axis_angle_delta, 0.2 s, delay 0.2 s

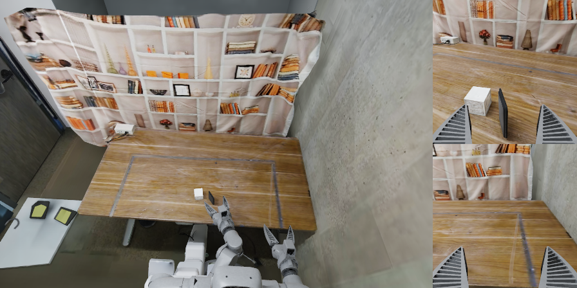R 332 -256 205, 92 1 -39, 0 -100 -1, 119. L 504 70 113, 85 32 -42, 35 -94 0, 107. Camera -69 68 1366, 63 0 -78, 3 -100 2

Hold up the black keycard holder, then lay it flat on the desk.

left position: 3.1 1.2 -3.2; rotation: -0.91 0.33 -0.24 0.3; gripper: 5.1
